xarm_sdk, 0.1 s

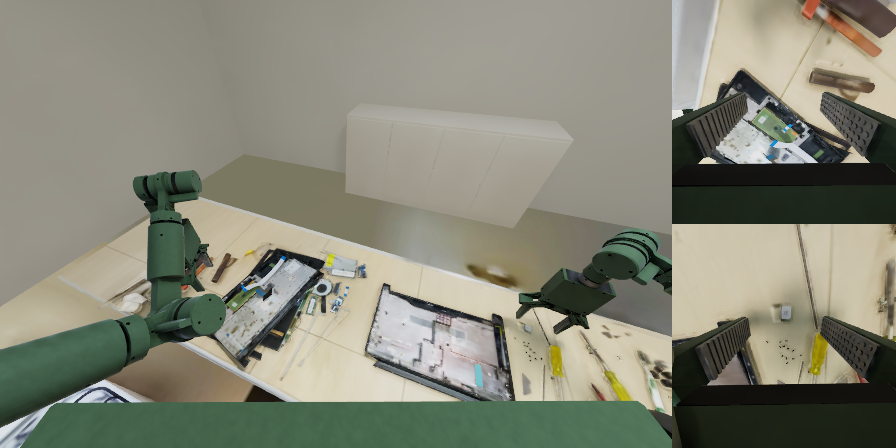R 421 -579 50, 0 0 -100, -49 -87 0, 83. L 547 431 107, 0 0 -100, 99 12 0, 84. Base. Camera 111 2 724, 75 1 -66, 0 -100 -1
right.set_servo_cartesian([420.5, -578.8, 49.8, -179.9, -0.1, -29.2])
right.set_gripper_position(832)
left.set_servo_cartesian([547.1, 431.2, 107.0, 179.9, -0.1, 96.8])
left.set_gripper_position(841)
base.move(0.0, 0.0, 0.0)

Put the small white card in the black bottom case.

right.set_servo_cartesian([426.0, -582.5, 43.4, -179.9, -0.2, -30.4])
right.set_gripper_position(425)
left.set_servo_cartesian([547.2, 431.1, 106.8, 179.9, -0.1, 96.8])
left.set_gripper_position(850)
